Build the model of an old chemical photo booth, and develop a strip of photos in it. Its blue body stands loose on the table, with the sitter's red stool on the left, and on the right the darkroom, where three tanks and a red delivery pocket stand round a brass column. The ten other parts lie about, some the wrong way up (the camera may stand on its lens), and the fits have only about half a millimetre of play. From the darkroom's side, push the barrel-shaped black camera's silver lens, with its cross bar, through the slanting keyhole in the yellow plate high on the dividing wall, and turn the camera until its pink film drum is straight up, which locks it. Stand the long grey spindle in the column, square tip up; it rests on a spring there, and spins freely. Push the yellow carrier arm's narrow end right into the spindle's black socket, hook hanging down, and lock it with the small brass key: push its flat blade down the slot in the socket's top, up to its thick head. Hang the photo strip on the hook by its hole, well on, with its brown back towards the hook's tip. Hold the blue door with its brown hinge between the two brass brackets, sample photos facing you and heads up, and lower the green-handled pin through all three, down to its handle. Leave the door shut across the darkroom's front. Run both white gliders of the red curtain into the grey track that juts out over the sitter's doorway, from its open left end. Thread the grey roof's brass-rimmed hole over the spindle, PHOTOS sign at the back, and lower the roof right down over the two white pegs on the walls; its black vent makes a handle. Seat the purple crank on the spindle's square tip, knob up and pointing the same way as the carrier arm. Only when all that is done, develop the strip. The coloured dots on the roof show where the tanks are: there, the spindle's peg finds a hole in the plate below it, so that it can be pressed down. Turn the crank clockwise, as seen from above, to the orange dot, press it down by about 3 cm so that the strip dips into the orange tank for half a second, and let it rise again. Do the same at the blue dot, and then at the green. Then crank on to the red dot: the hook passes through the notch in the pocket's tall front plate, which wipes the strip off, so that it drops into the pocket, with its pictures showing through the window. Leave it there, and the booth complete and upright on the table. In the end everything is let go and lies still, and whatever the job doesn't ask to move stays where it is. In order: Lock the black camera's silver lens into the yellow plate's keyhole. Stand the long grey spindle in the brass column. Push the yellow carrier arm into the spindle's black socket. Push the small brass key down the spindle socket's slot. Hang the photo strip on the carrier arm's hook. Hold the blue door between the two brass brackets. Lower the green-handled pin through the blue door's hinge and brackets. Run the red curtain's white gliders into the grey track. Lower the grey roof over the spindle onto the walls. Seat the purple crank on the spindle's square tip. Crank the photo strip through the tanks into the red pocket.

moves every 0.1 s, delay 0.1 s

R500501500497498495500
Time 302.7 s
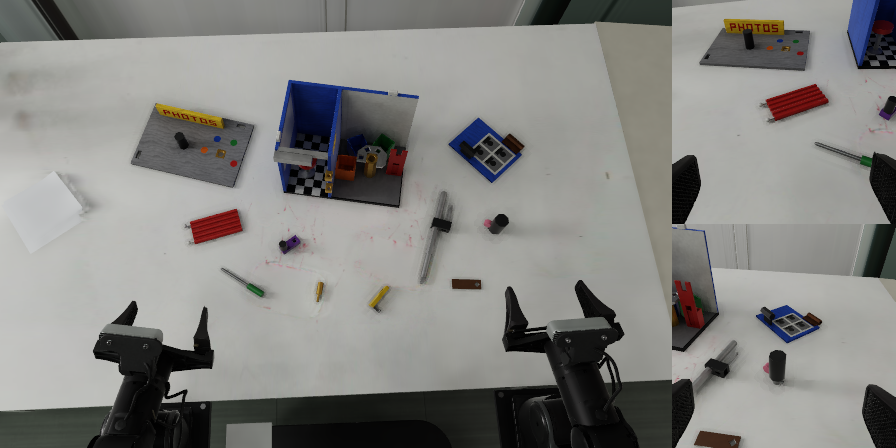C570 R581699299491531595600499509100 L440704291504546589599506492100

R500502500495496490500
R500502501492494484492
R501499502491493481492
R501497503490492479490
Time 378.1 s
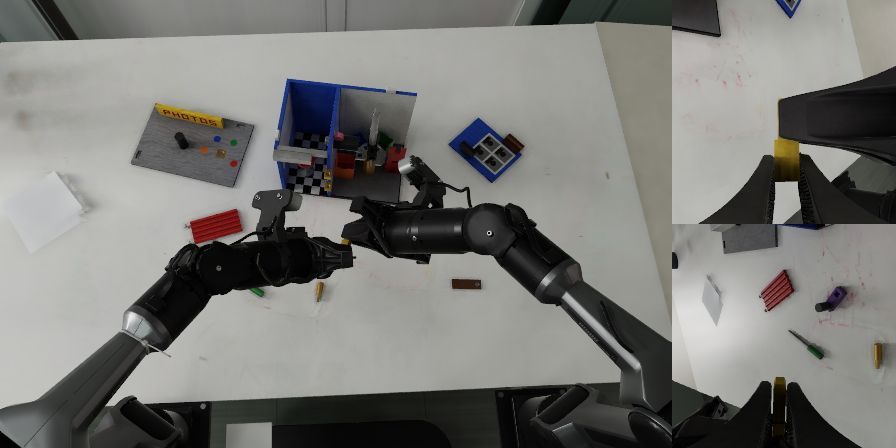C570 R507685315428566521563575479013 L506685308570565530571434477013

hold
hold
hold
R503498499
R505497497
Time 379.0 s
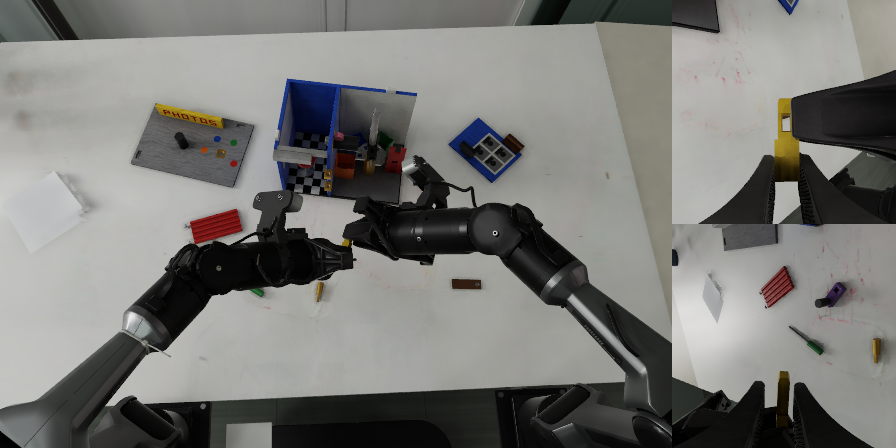C570 R509684314428566520563575478017 L506685307570565529571434477013

R519488499503501498500
R520488502506501497500
R523492504511500494500
R526497504515499491500
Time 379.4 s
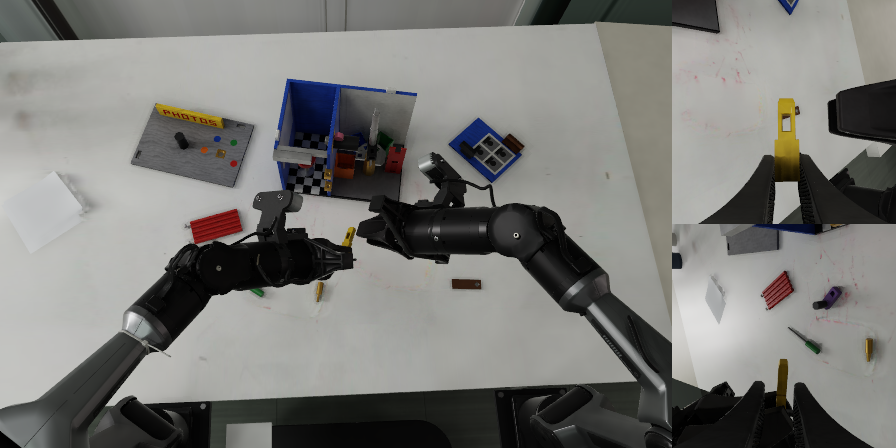C570 R514679314429566523563575481017 L506685307570565529571434477013

R534497501519499488500
R540496500521500486500
R543493501523501486500 L499507502499501506490
R543491502523501486500 L499515504498502512490
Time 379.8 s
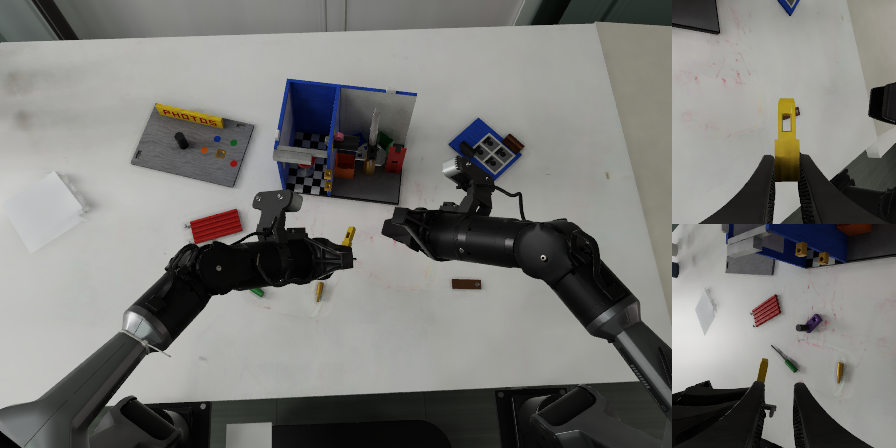C570 R523677314434567535571571497017 L506685308570565530571434477013

R542492503523501486500 L501522510497502517490
R540492502522501485500 L503526512496503520490
R539493501522501485500 L505528517496501522490
R539493501522501484500 L505529520498500523490
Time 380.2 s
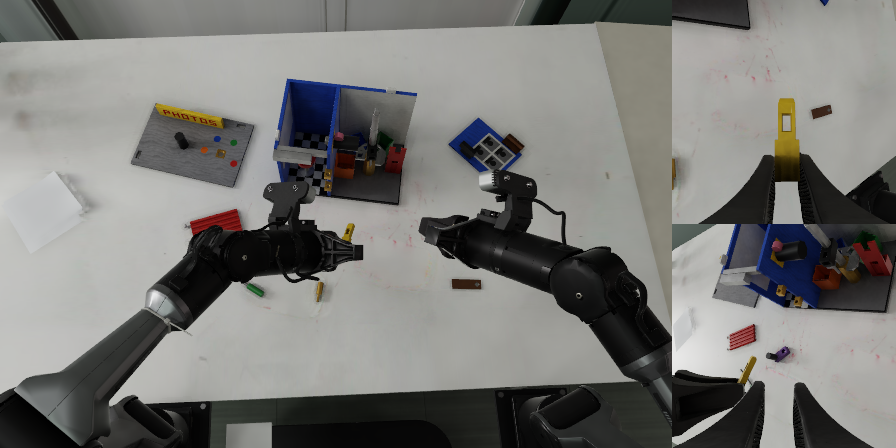C570 R536673314443564551579560514017 L506692312558577527582446479013

R538493500522502484500 L505527525501498523490
R536492499522502484500 L504525529503496523490
R536492498521502483500 L505522533506495522490
R535491498521502483500 L506520536508494521490
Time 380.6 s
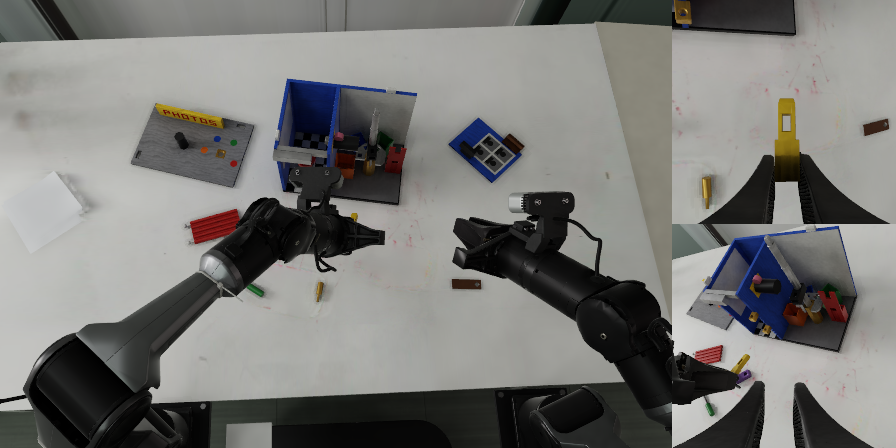C570 R547670313452558566587543526017 L508701321537589528593467482013

R534492498520502483500 L508516539511493519490
R532493498519502483500 L509513540513492517490
R523495499514502487500 L506507530510494512490
R521495498513502488500 L508505525510494509490
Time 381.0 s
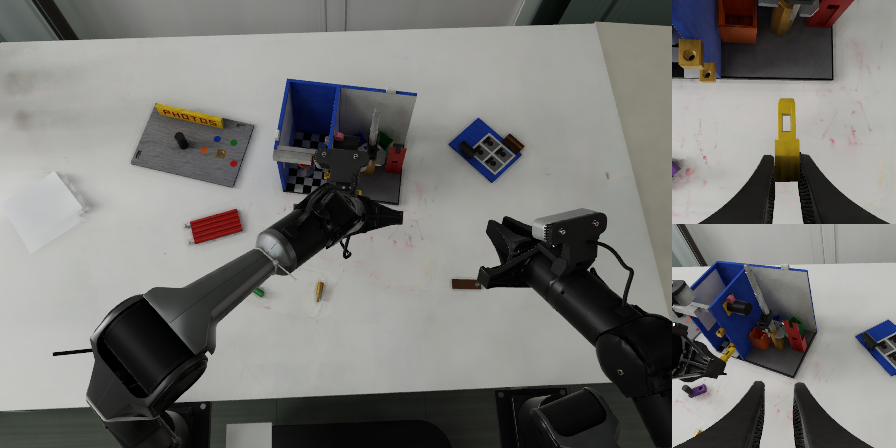C570 R557667312461549578592522532017 L511707333516591539598488487013

R520495497513503488500 L509503522511495508490
R519495496512503489500 L510503520511495507490
R517496497510502491500 L510503516508496506490
R513496497508502493500 L509503511505497504490
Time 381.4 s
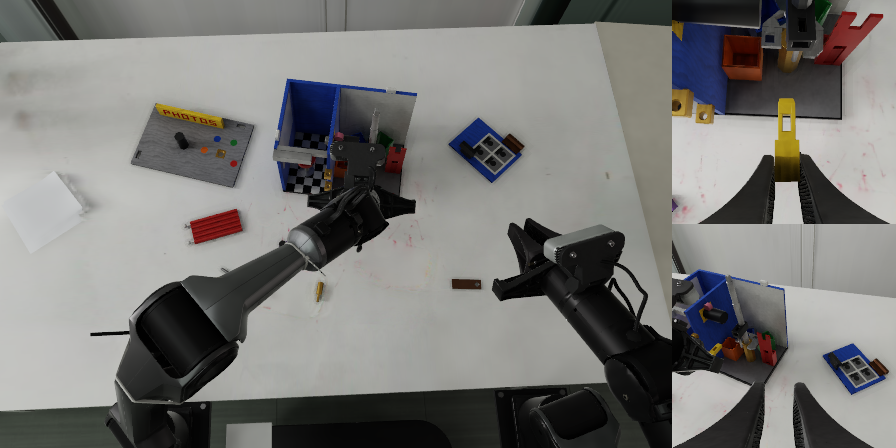C570 R563665311468542585595507532017 L514709340507587549600496492013

R509498497506501495500 L508502508504498503490
R506499498505501497500 L505501505503499502490
R505500500504501498500 L502499506
R504500502503501498500 L501497508
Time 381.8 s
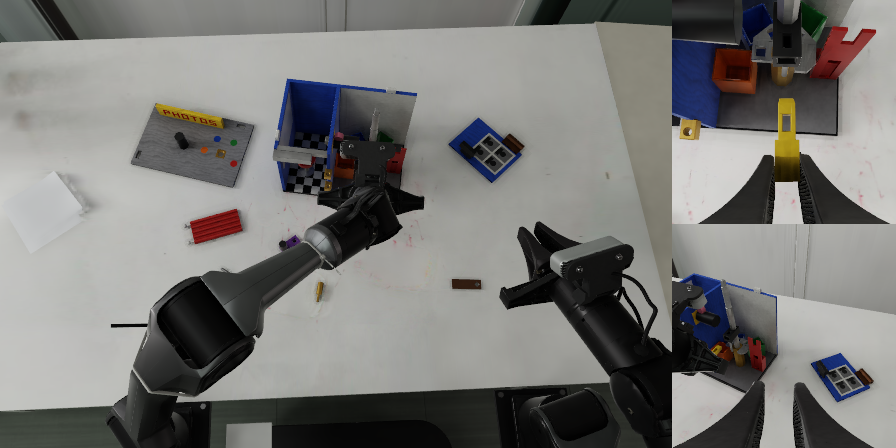C570 R565664309470538587595502532017 L517711343505585552600498494013

R504500502 L500496510
R503500502 L498497511
R502500502 L497498509
L496499506
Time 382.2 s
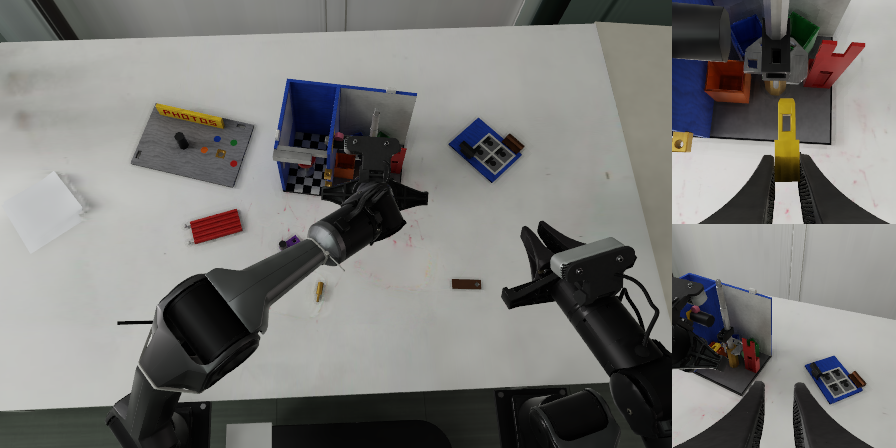C570 R566664310471537588595499532017 L518710345505585553600498493013

L496499503
L496499502
L496499501
L497499501
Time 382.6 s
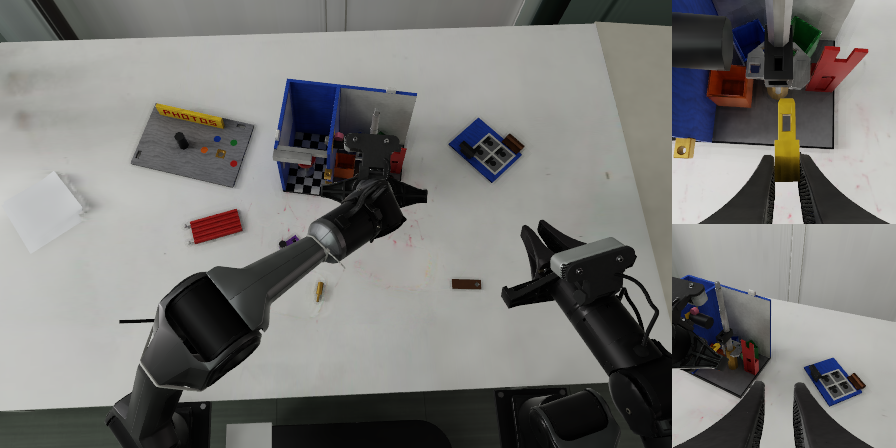C570 R566664310471537589595499531017 L518710346505585553600499493013

L498499501
hold
hold
hold
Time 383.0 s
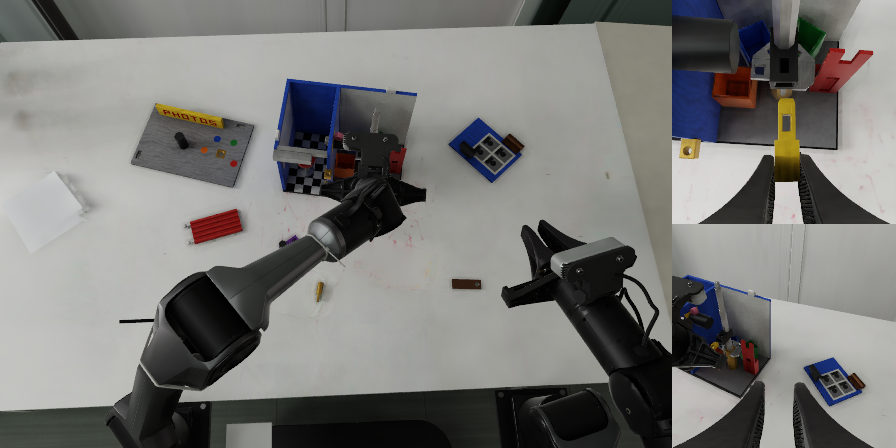C570 R566664310471537589595499531017 L517710346504585553600500494013

hold
L500500502501501500490
L500500504502503501490
L500501505501503501490
L500501506
L501500505
L502499504
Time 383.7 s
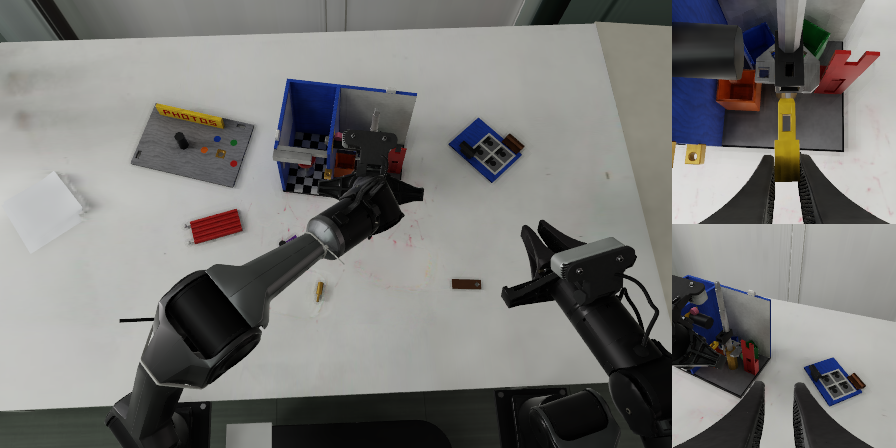C570 R566664310471537589595499531017 L516710347503585553600502492013

L504499502
L504499501
L504499501
L504499501
L503499501
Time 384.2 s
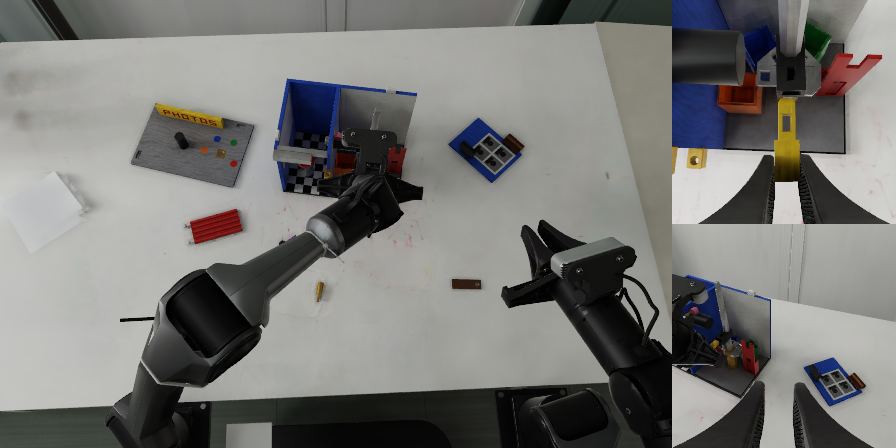C570 R566664310471537589595499531017 L516710347503585553600502492013

L502499501
hold
hold
hold
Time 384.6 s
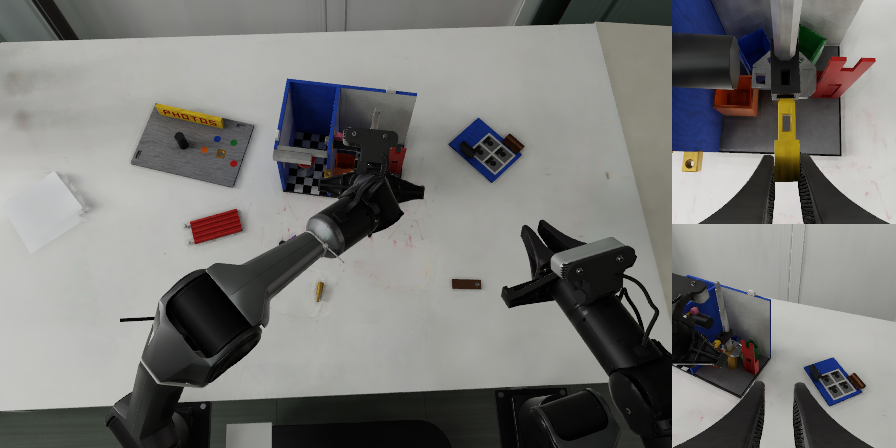C570 R566664310471537589595499531017 L517710348504584553600501491013

hold
L500500502
L500499504
L500500505
L500500504
L499501504
L499501504
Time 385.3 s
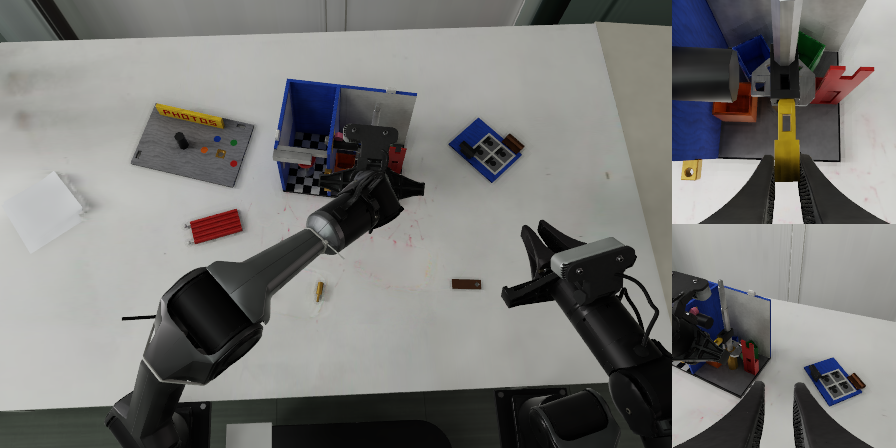C570 R566664310471537589595499531017 L517710349505584554600500491013

L499500503
hold
hold
hold
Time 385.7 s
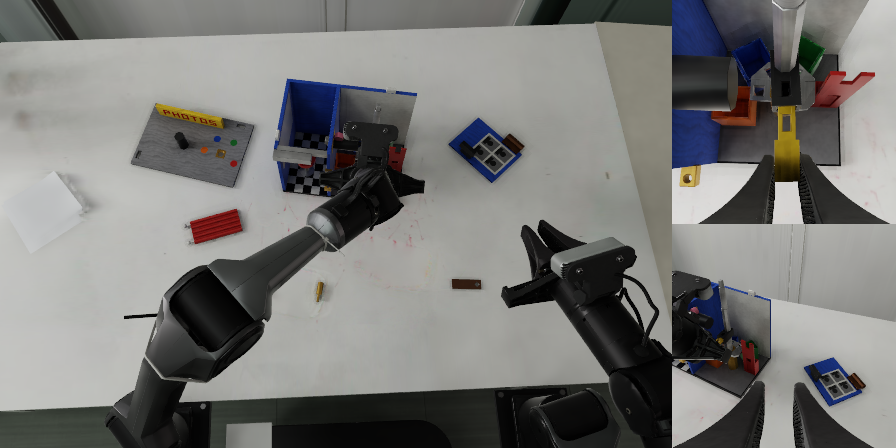C570 R566664310471537589595499531017 L517710350505584553600500491013

hold
hold
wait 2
L500500501
L500500502
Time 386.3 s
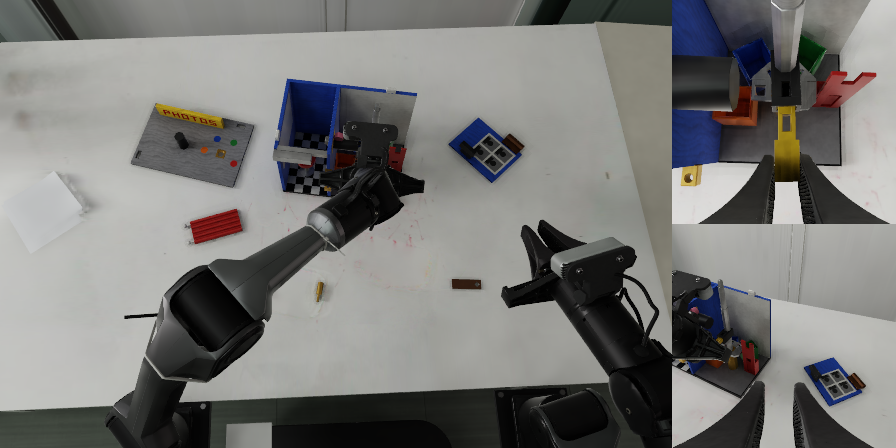C570 R566664310471537589595499531017 L517710350504585553600501491013

hold
L500500502499499500490
L500500502
L500499502
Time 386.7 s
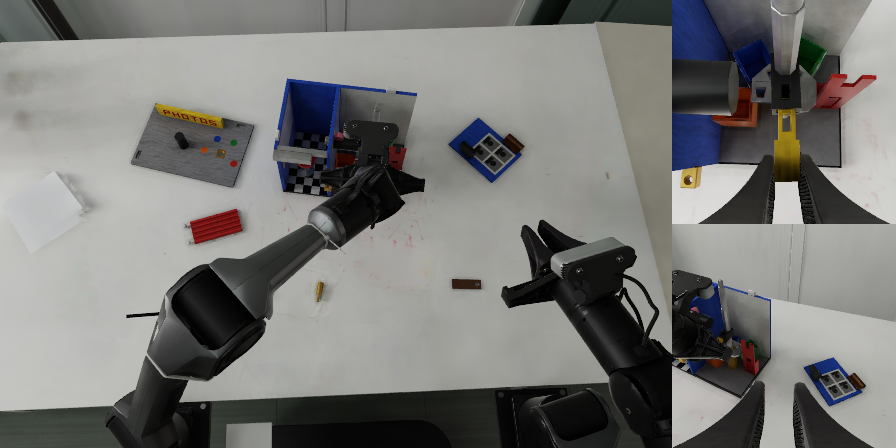C570 R566664310471537589595499531017 L517710351504585553600501491013

L500500502499500501490
hold
L500500502
L500499502498499501490
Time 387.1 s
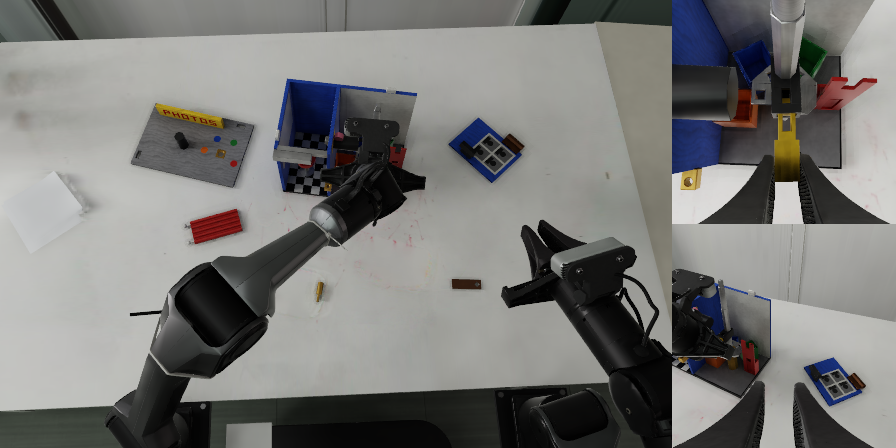C570 R566664310471537589595499531017 L517710351503585552600501492013

L500499502497498501490
L500499501497498501490
L499500501
L499500501
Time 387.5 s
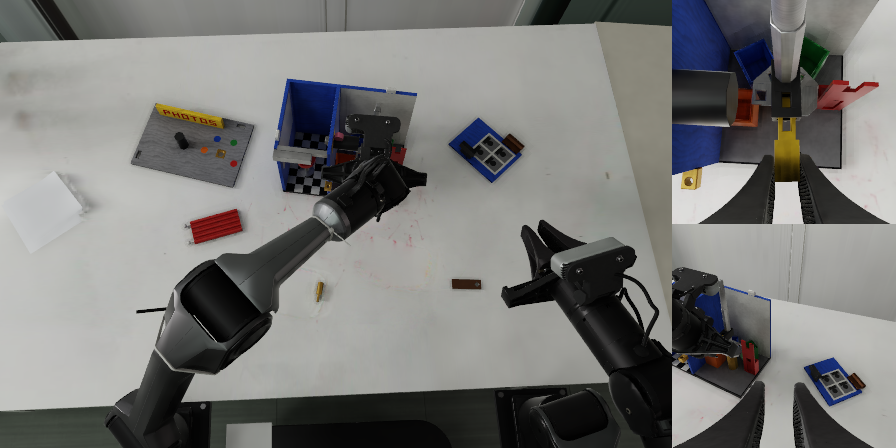C570 R566664310471537589595499531017 L518710352502587550600502493013

L499500502
L500500502
L500500502
L500500502
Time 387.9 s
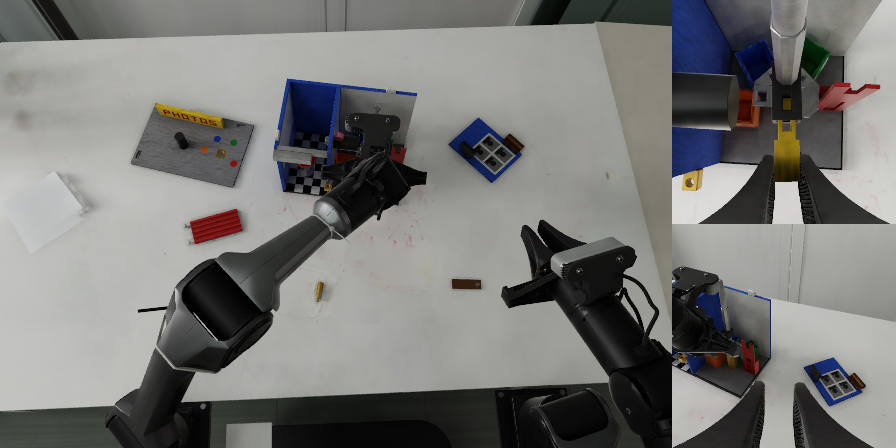C570 R566664310471537589595499531017 L518710352502587549600502493013

L500500502
L500500502
L500499502
hold
